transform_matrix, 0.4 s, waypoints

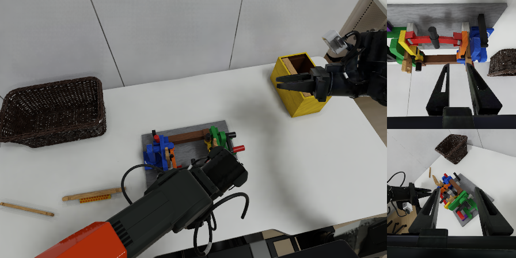R 348 -227 270, 40 89 -22, 72 -46 -52, 49. L 247 27 134, 61 2 -79, -1 100 2, 23. Camera 43 44 671, 49 -11 -86, -22 -98 0
right matrix: 0.561 0.723 0.403 0.348 -0.045 -0.459 0.887 -0.227 0.827 -0.516 -0.225 0.270; gripper: 0.049
left matrix: -0.790 -0.007 0.613 0.247 0.009 1.000 0.023 0.027 -0.613 0.024 -0.789 0.134; gripper: 0.023

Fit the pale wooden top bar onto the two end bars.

right matrix: 0.559 0.724 0.403 0.348 -0.044 -0.460 0.887 -0.227 0.828 -0.514 -0.225 0.270; gripper: 0.050
left matrix: -0.755 -0.409 0.513 0.297 -0.470 0.883 0.013 0.143 -0.458 -0.231 -0.858 0.117; gripper: 0.024
